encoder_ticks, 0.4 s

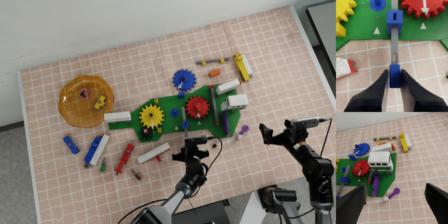R joints -17 49 -45 19 46 -16, 253 -318 258, 73 2 -69, -10 -99 -13, 90. L joints -59 110 -66 42 35 -83, 282 -26 50, 50 -10 -86, -17 -99 1, 17. Camera 167 97 1180, 25 -7 -97, -27 -96 0
1858,2605,1534,2266,2572,1867,90,1376,3303,1297,2526,2445,1103,17

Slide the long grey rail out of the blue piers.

1858,2605,1534,2266,2572,1867,90,1351,3284,1322,2527,2458,1083,0
